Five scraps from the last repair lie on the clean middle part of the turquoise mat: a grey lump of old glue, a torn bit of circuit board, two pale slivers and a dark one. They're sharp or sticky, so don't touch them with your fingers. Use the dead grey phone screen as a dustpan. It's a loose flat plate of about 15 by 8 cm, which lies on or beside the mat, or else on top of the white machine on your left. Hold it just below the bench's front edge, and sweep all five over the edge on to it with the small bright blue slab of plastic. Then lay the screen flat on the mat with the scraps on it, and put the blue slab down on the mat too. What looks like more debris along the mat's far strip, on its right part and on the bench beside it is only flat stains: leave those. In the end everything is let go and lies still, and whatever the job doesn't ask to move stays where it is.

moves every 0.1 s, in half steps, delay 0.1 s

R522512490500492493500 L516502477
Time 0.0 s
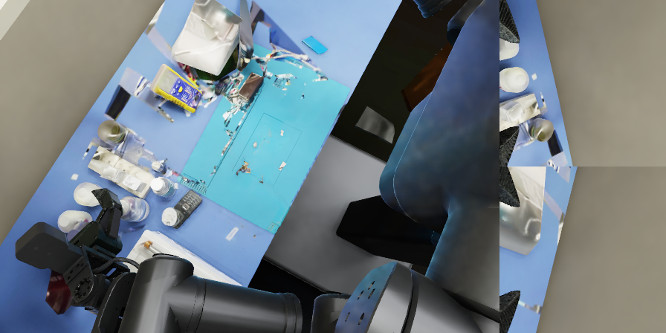C579 R493667411421560517521500598095e603625340 L414666266442558557570500571095e535627215

R544522477504486486500 L532502456
R577538462508476477500 L556508421499496498500
R599550447508466470500e607458544 L572510401499494498500e579468422
R614566445508462465500e609446552 L583514385496494498500e591456410
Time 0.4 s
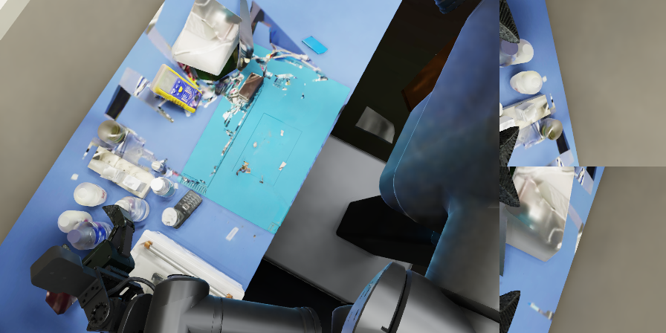C579 R504672405427567508508497600095e611622343 L421666256441557557570499572095e543625211

R619576447510460462500 L591520373493494495500
R611588445507462461494 L597528384494490494500
R602594445508462463494 L597534388494486494500e600440461
R596604451507462464493 L602548401494480490500e598436469
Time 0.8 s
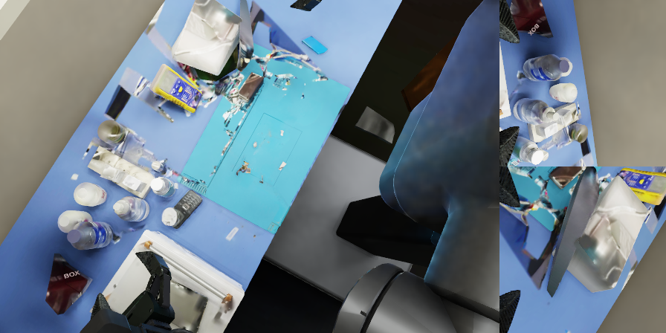C579 R525687395445584496480491598093e627612351 L439669233439560552565500576095e561616200

R595610452505462465495 L610562406490476487500
R584604461506464466500 L607564429492474486500
R576596463505468469500 L597566439492472486500e566444494
R551570473504476479500 L572548461494480490500e542450480
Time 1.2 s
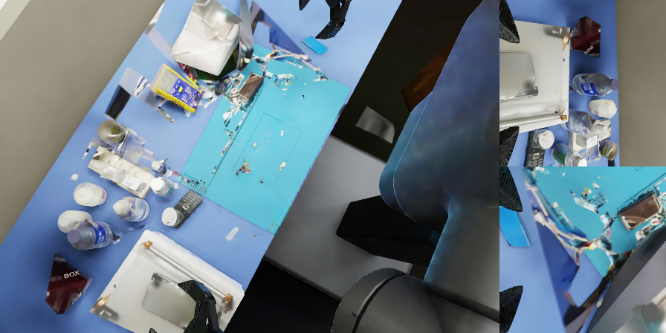C579 R545710385471595489451496587087e630608358 L460682215435567535548500588095e579605198

R534546483504484486500 L558540473495490491500
R515522494503492494500 L528518488498494497500
R502506499 L512508497e502490492
Le498494489
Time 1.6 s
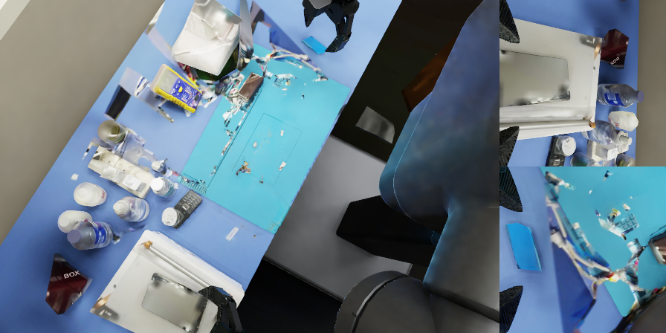C579 R549716382478597488445498584087e629608360 L467687211436571530543500590095e584600197

hold
hold
hold
R500504500 L495504503497506495500
R502510499 L489508504493508488500
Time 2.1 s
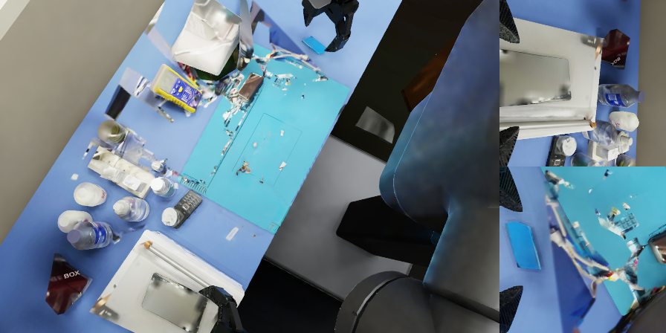C579 R549716383478597488445497584087e628608361 L467687211437572530543500590095e582599194

R500512496 L477510509487514482500e437500430
R499512494 L469512511483518480500e412502419
R498512492498502501500 L466516513480522474500
R499514494 L462520518481522472500
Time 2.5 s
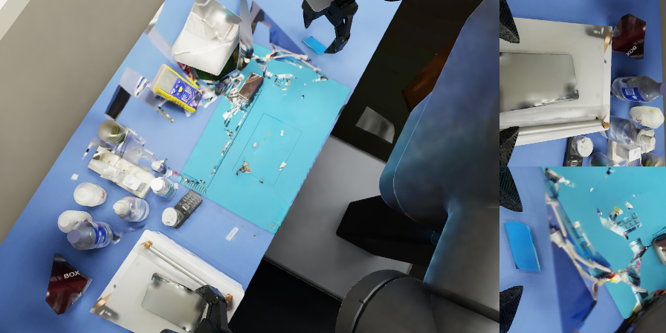C579 R549718382478597489445497584087e628608360 L464692211455585527553502585095e566601182

R499512494 L454520520482524473500
R499508494 L456528516479524473500
R499508494500502500500 L465524511485518479500
R499508494 L470518513490512487500
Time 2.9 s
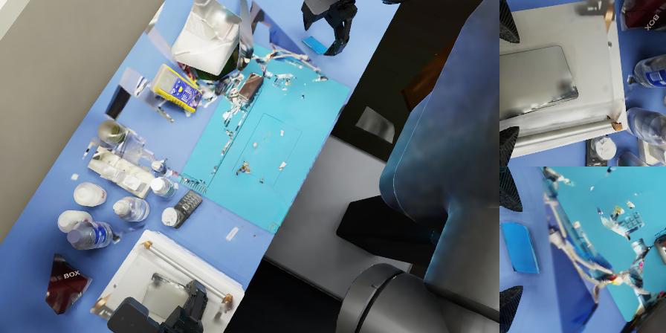C579 R549720382478597489446497584087e627609360 L458696214475594521565501576095e544604176

R500506496 L487512505496504493500
L493502504
hold
hold
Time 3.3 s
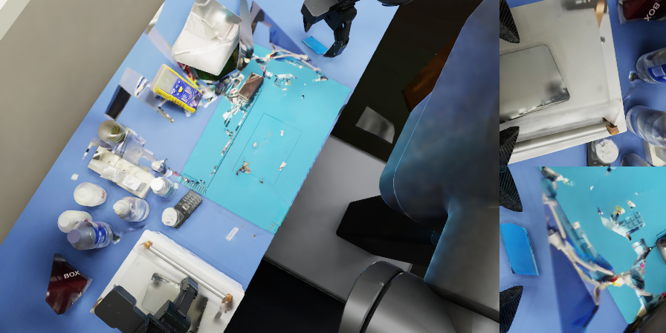C579 R549721381478597489446498584087e627609359 L456698215480596519568500574095e535605176

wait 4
L500508500
L500516500
L498514497500498500500
L498506492502496503500
L491502480505492509500
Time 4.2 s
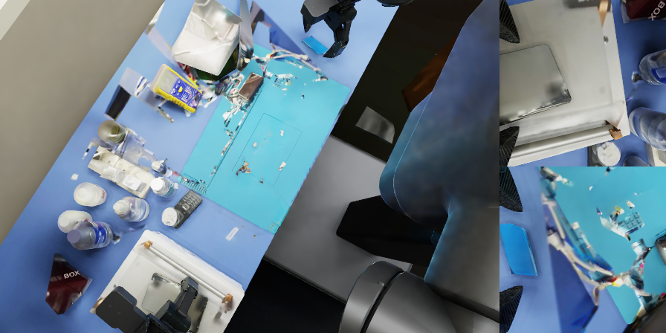C579 R549721381478597489446498584087e627610359 L455700215479596520567500574095e536606176

L492502466506486510500
L492502458509484511500
L493500460510484513500
L499500466511486515500
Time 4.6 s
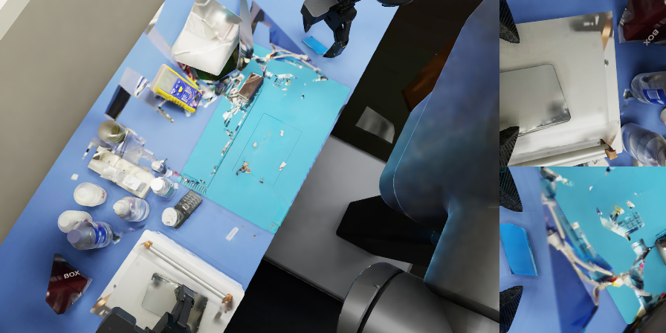C579 R549721381478597489446498584087e627610359 L452700208468592523559500580095e544606177

L505500476511488515500
L519502482512492516500
L531500486512494521500
L545502481513494522500
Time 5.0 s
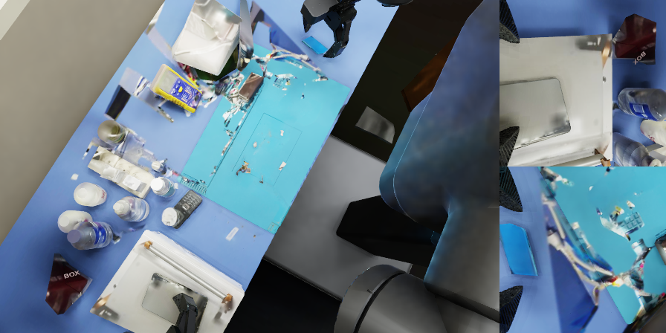C579 R549721381478597489446498584087e627610359 L453698206454583530555500584095e556604180

L547502477515494521500
L545502474512496516500
L540502477508496514500
L529502483505498509500e519476489
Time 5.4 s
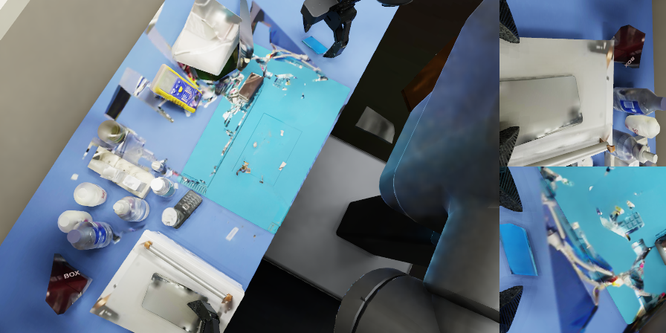C579 R549721381478597489446498584087e627610359 L460697203441572536553500585095e568601183

L524504486502500503500e506474478
L514504492
L511504498
hold
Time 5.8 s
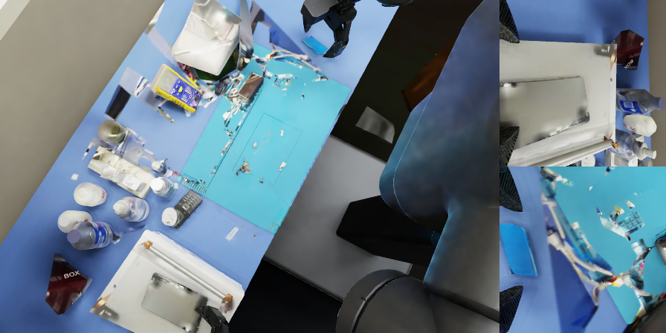C579 R549721381478597489446498584087e627610359 L463698201440571537552500585095e570599181

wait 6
L500502500
L500506500
L500508500
L497508499e489492485
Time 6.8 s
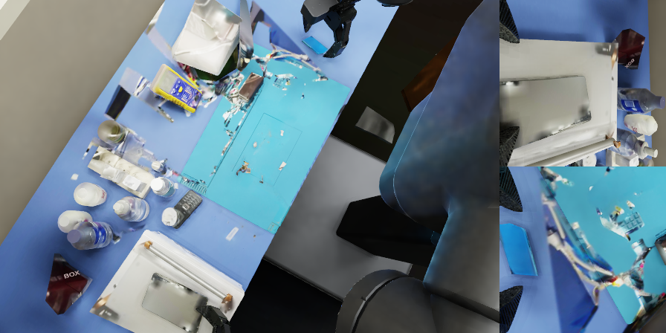C579 R549721381478597489446498584087e627610359 L463698201440571537553500585095e570598181

L497508499e485490483
L500500500500500500500
L500500500
hold
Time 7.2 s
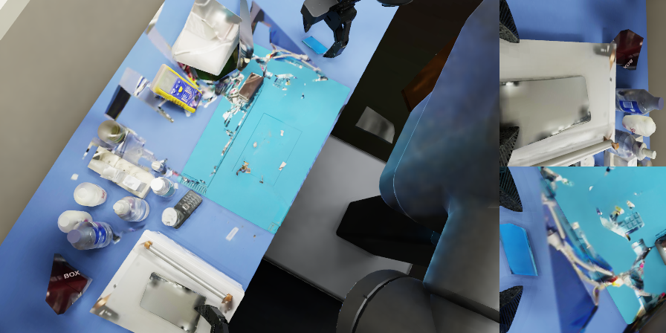C579 R549721381478597489446498584087e627610359 L462698202439570537552500585095e568598179

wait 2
L498502497
L496502493
L492502486
L490502478
L493502483e486494487
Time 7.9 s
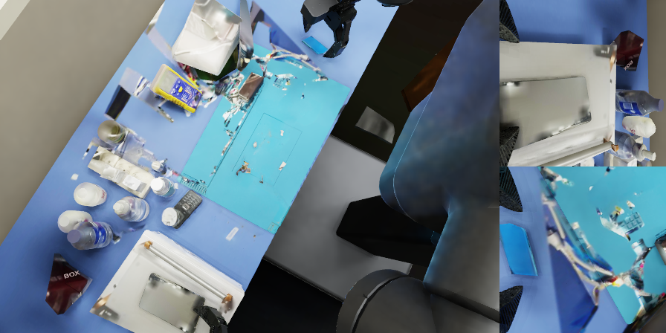C579 R549721381478597489446498584087e627610359 L461699200439570537552500585096e567598179

L494502485e486494487
L495504487
L494506485
L495506487
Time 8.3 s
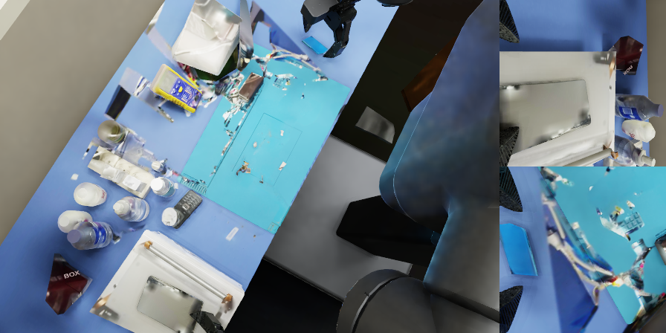C579 R549721381478597489446498584087e627610359 L459699198439570537552500585096e565597177

L496504486
L497504483
L497504483
L498504489
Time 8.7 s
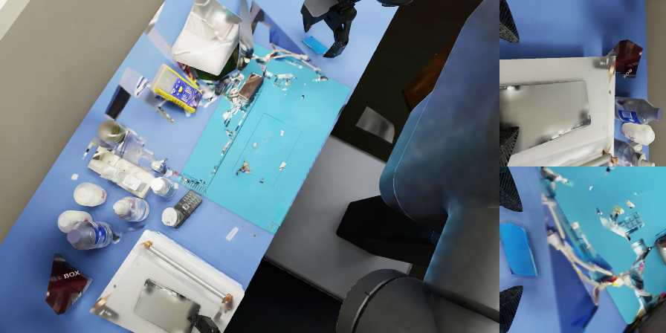C579 R549721381478597489446498584087e627610359 L458699196439570537552500585096e564598177

L501504495
L501504495
L501504495
L500500500
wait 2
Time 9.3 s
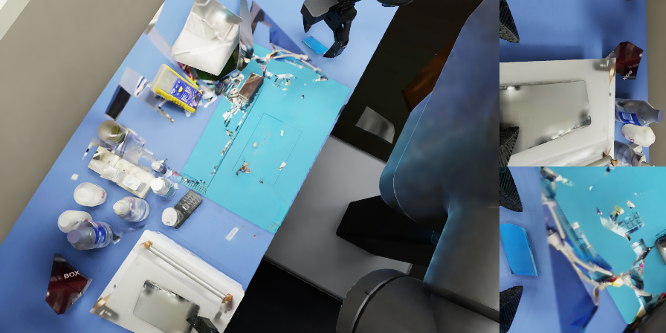C579 R549721381478597489446498584087e627610359 L458699196439570537552500585096e564598177

hold
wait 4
R499500498 L502496499
R499502498499502498500 L501492502
L502492508
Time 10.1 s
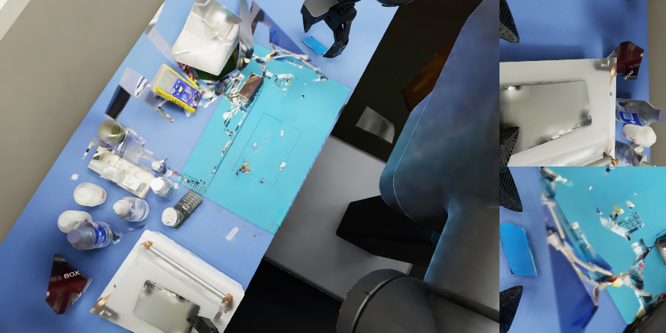C579 R549721381478597489447498585087e627610359 L458698196440571537552500585096e564597176

L503494512
R502502499 L505496516
L503498512
L503498512
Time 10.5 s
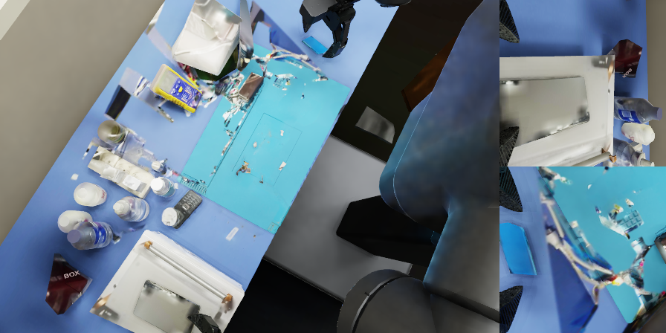C579 R548721381478597489447498585087e626610359 L459697198439571537552500585096e565597177

R501502497 L505500513501498502500
L507500517
R500504500 L507500519
L504496519
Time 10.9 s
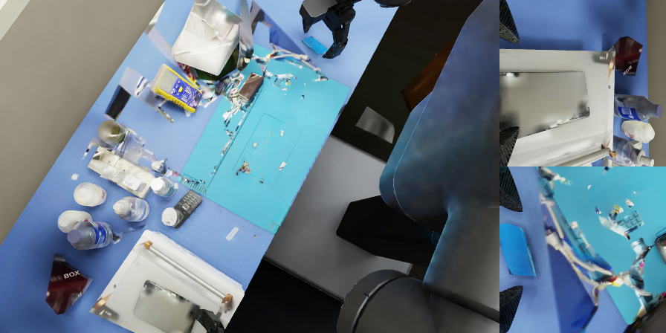C579 R549722381479597489447498585087e626610359 L460698200439570536551501586096e566597177

R500502500 L506498518e501494495
R499502498 L505500516500498500500e499494494
L506500518
R499502498 L507500519
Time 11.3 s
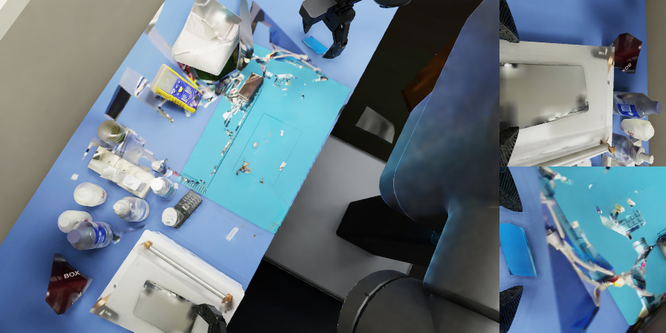C579 R549722381479597488447499585087e626610359 L461698203438571535550501586096e567596177

R498502501 L503500512
R498504501 L501504509
R498506501 L500506507
R500508500 L499508505
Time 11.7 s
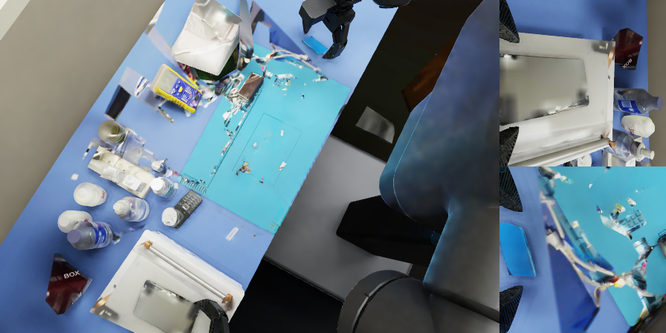C579 R549723381479597488447499585087e625611359 L462699204439571535550501586096e567596177

R500508500 L498508504
R498508501 L498508504
R497508499 L496508505e490502494
R497508499 L496508505e490502494
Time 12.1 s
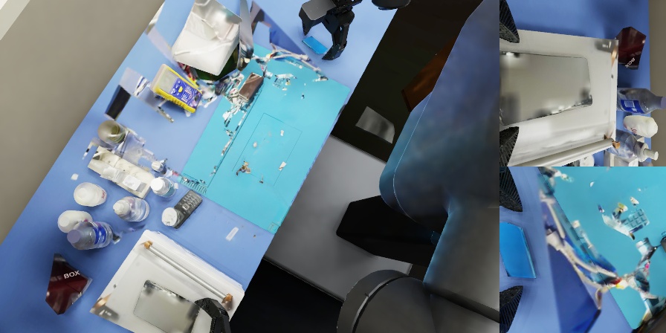C579 R549724381479597488447499585087e625611359 L462700204438570535550501586096e567597178

R499510498 L501512502
R499512498 L503514501
R500500500500500500495 L500500500500500500500
R500500500500500500494 L500500500
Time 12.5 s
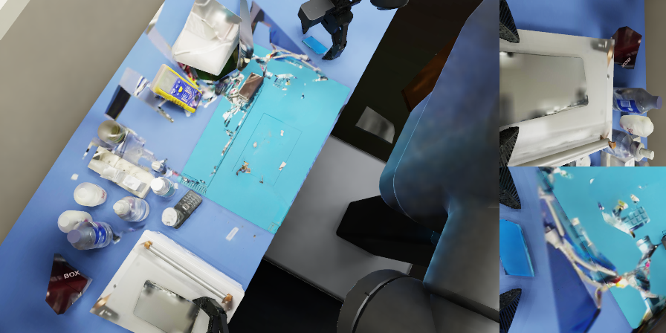C579 R548725381479597488447499585092e624611359 L461700205437569536551501586096e565597177

R500500500500500500493
R500500500500500500494
R501498502500500500494
R501496502500500500494
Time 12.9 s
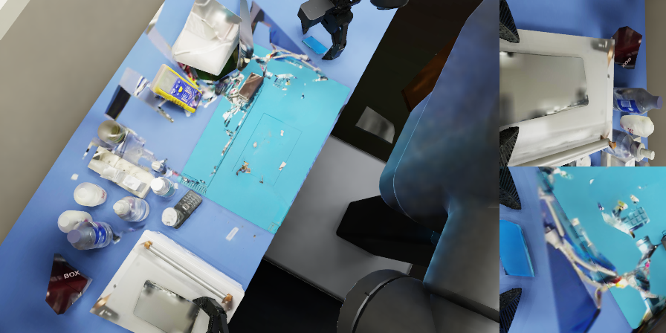C579 R548725381479597488447499585090e624611359 L461700205438569536551501586096e565597177

R501496502501500502505
hold
hold
hold
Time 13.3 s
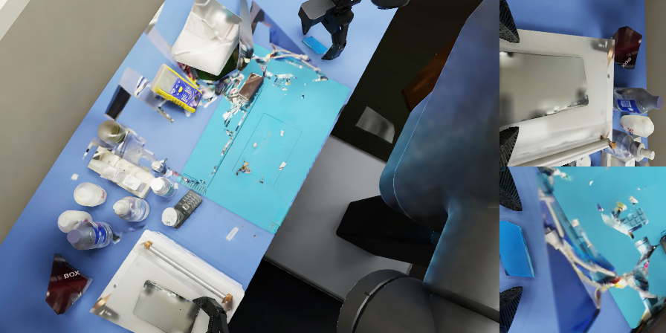C579 R548725381478597488447499585088e625611359 L461700205438569536551501586096e566597177

hold
R503486505503500501504 L513494495
R506472506504502502500 L525486488500498496500
R506478506503502501490 L520488491501496497489
R505494504502500499479 L503494498500494500489
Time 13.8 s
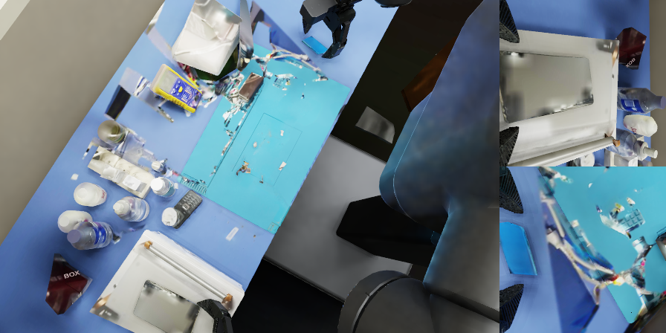C579 R549721382478597489448497585081e626610359 L464699203439571535550500587094e568595177

R502500503500498500475 L499498503501492502484
R501500502500498500481 L499498505501490502488
R502500503500500500460 L499500505500494500460
R500500500500500500500 L500500500500500500500
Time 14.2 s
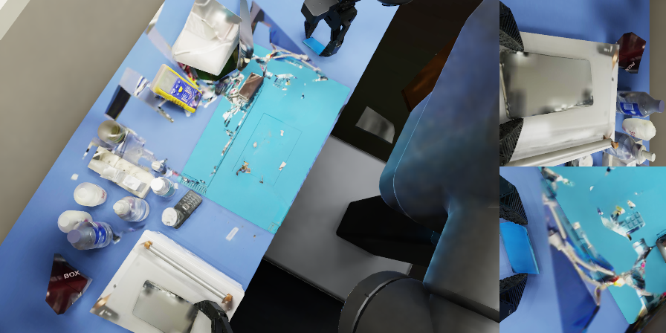C579 R549721381478597488447498585060e627610359 L464698203437571532546501589081e569594177

R500500500500500500504 L500500500500500500500
R502498499 L498500497
L499500498500498500514
hold
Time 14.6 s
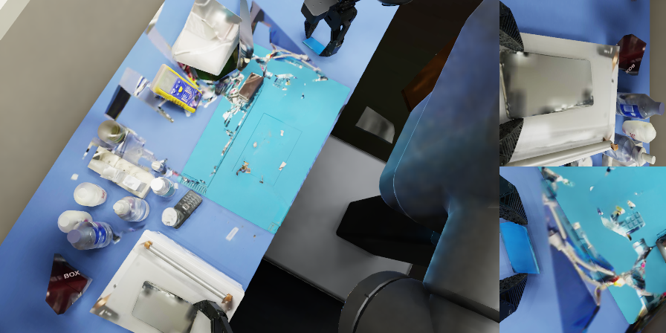C579 R549721381478597488447498585062e627610359 L464698203437571532546501589081e569594177

L499500498500500500496
L497498499500500500494
L498498501500500500491
L498498501501500502495
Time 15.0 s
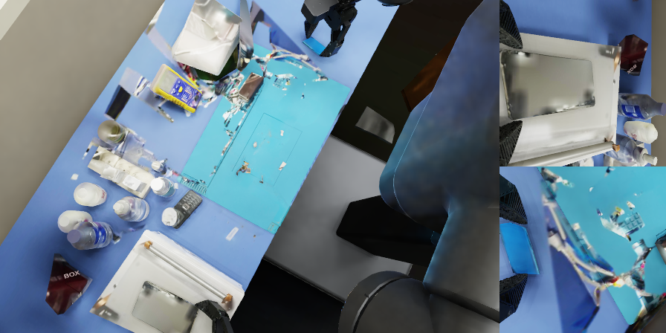C579 R549721381478597488447498585062e627610359 L464698203437571532546501589082e569594177

hold
hold
hold
hold
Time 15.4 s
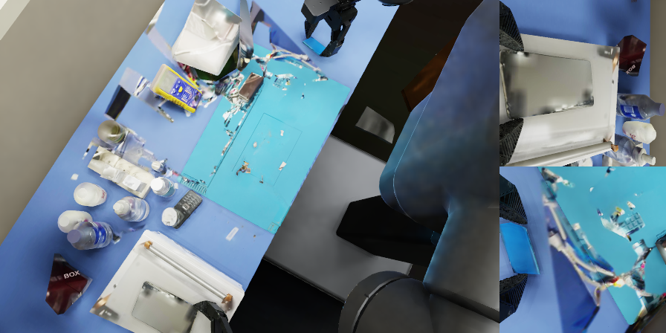C579 R549721381478597488447498585062e627609359 L464698203437571532546501589081e569594177

hold
hold
R501500502 L498500501500500500507
R501502502503498501500 L498498501500500500507
L495498503500498500505
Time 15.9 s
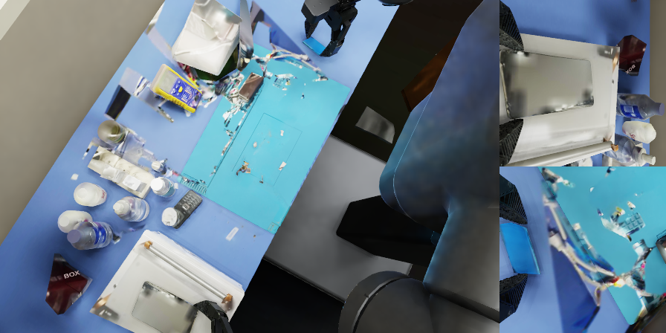C579 R550721382478597489447498585062e627609359 L464698203437571532546501589085e569595177

R499502498 L490498503
R498502497500498500493 L490496506503498501493
R499502498500498500493 L491498505503498501493
R499502498500500500460 L495498503500500500460e490496490
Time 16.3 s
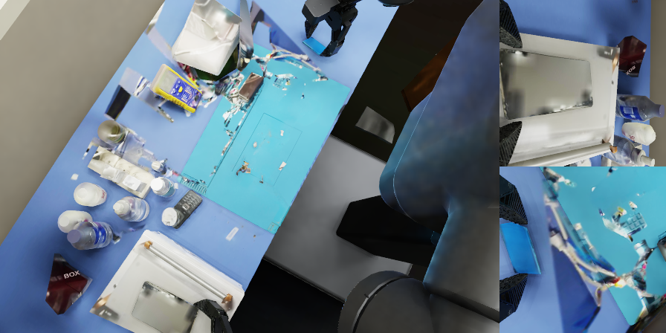C579 R550721381478597489446498584061e627609359 L464698203437571531545500589085e569595178

R499502498500500500460 L497498502500500500460e491494489
R498502501500500500460 L500500500500500500460
R498502501500500500460 L500500500500500500460
R499504498 L499498498500500500460
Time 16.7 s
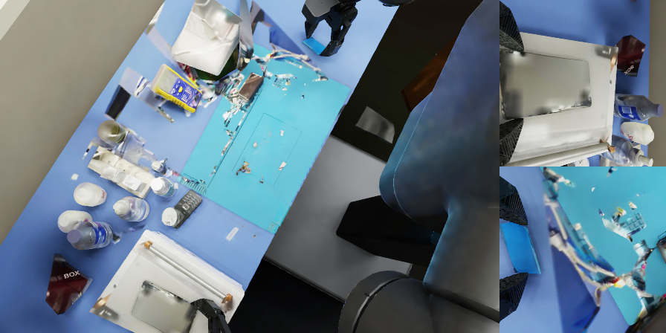C579 R550721381478597489446498584060e627609359 L463698204437571532545500589081e568594176

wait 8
R499492498 L500476500
R499480498 L502450499
R494468490498500501490 L522432515499504503490
R487464482497500502490 L546430531498508501490
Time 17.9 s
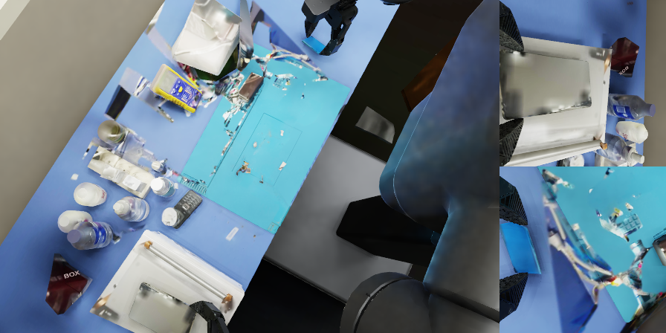C579 R549718381478597489446498584060e628609359 L464692204437571532545500589081e570590175

R472476460494502506490 L583460558499514498490
R463490448493504508490 L604488576500520500490
R456496433489504509490 L618504589502520496490
R453498428489504509490 L618506589502520496490e524454498
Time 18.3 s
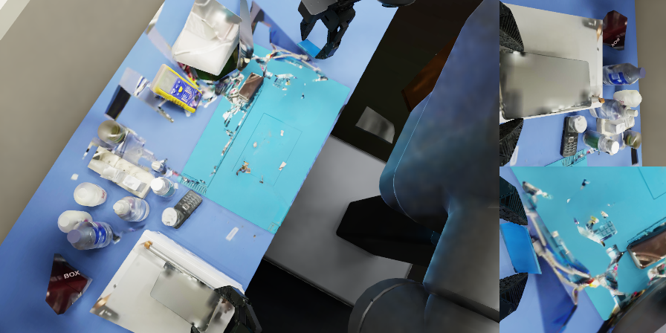C579 R543714372474595485448499586060e628610356 L483685218441571539556501583081e579579175

R447496429490504510490 L614504589502522499490e512460493
R446494427490506510490 L619510590501524497490
R448494431490506510490 L617516590501524497490
R447494429490504510490 L616522588503526498490
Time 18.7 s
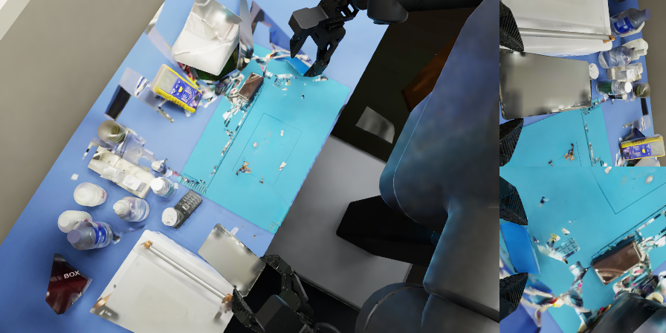C579 R535714360468593480451502587060e626613350 L502686233447571547568502573081e582573175

R450494430489504509490 L617534582503528498490e491512496
R447494429489504509490 L615542579501532497490e484524496
R451494436492504509490 L610546582501534497490
R455494438492504509490 L605548582502532499490
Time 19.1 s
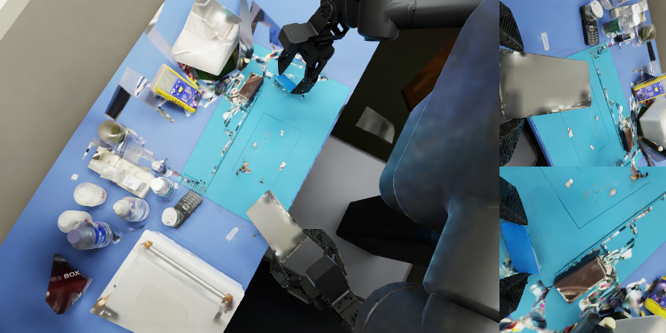C579 R526713347462589475454504589060e623617344 L525693249460571557582501557081e581575175

R465496451492504507490 L604548580503534501490
R470496460494502506490 L604548580502534499490
R478498471496502505490 L604548580502534499490
R483500475 L605548582502534499490
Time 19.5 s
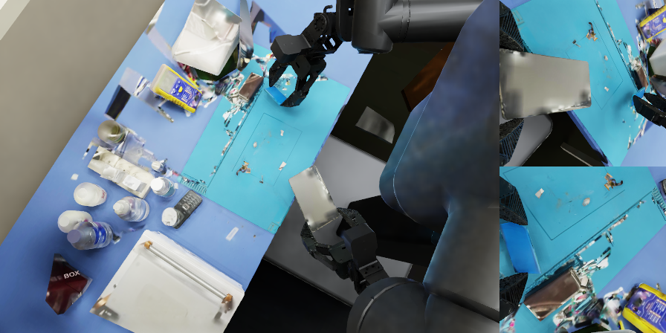C579 R519712339457586473456506589060e621619340 L547703264475572565594501535081e580585178

R491500484e494502510 L596544574502530499490
R495500491e497500515 L584538569502526499490
L562528552502520499490e481542518
R496500500 L543520538503514501490e478534510
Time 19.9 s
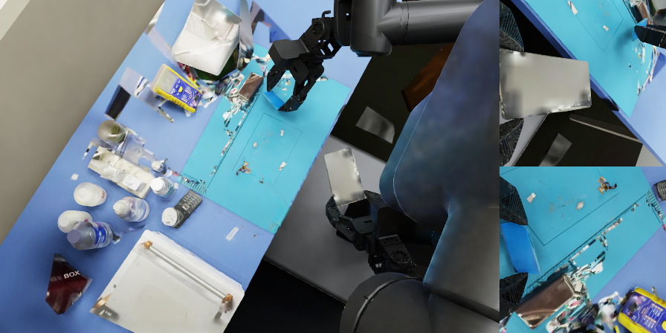C579 R518712336456586472456507590060e620619340 L566712277489571569599500515081e579594184

R496500498 L518510519501508502490
L506502510
L500498507
L500498507
